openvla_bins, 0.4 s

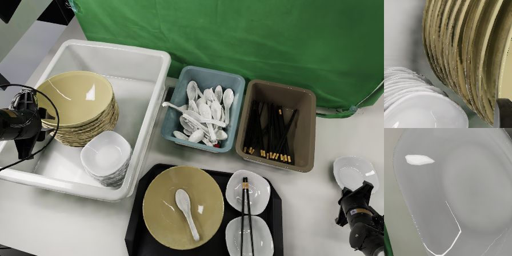R 467 192 736, 35 -25 90, -33 87 37, 2. L -344 -11 581, -2 -3 100, 8 -100 -3, 21. Camera 774, -1 -48 -88

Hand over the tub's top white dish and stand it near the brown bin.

128 128 128 128 128 128 53 128 128 128 128 128 128 56
